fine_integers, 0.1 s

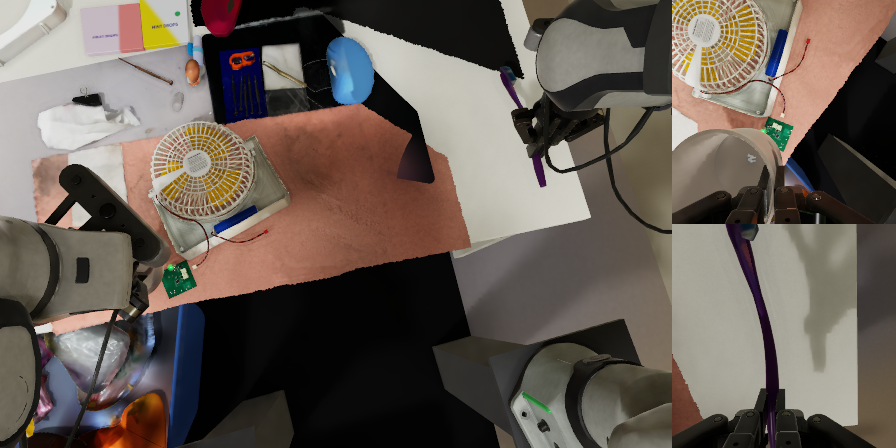R 365 -362 69, -25 8 -96, -21 -98 -2, 10. L 316 239 176, 2 -6 -100, -85 -53 1, 7. Camera 209 6 756, 18 -5 -98, -27 -96 0
36500,-36204,6895,-30482,3257,4031,1022,31614,23920,17631,27122,-15045,759,656

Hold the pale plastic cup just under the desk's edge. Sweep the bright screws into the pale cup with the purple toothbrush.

36180,-36784,6318,-30558,4418,3466,6,34134,26904,17366,27582,-14066,1352,48
